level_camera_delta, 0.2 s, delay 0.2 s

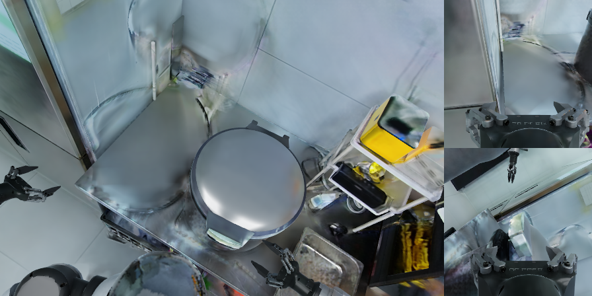R 273 858 172, -76 22 61, 14 -86 49, 88. L -374 933 391, 48 59 65, 81 -2 -59, 102. Camera 1196, 16 85 51, 98 -19 0

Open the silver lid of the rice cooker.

R492497503504497499499
